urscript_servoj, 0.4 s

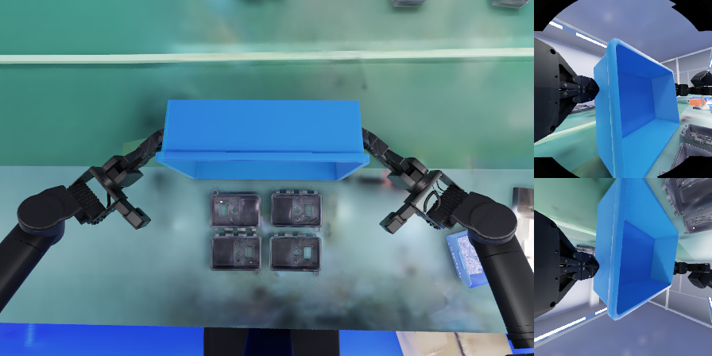R joints -4 -51 22 -79 63 -37 -37, 464 -213 195, 65 76 4, -6 0 100, 0. L joints -21 63 -52 -82 -49 -25 43, 466 220 194, 65 -76 4, 6 0 -100, 0. Camera 316 -24 881, 7 3 -100, 1 -100 -3
servoj([-0.0638, -0.8818, 0.3805, -1.3718, 1.0947, -0.6516, -0.6413]) # right
rq_move(255) # right
servoj([-0.3594, 1.0977, -0.9129, -1.4346, -0.8510, -0.4335, 0.7447]) # left
rq_move(255) # left

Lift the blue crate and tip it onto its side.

servoj([-0.0230, -0.8906, 0.3768, -1.4020, 1.1126, -0.6403, -0.6652]) # right
servoj([-0.3255, 1.1123, -0.9185, -1.4753, -0.8692, -0.4034, 0.7697]) # left
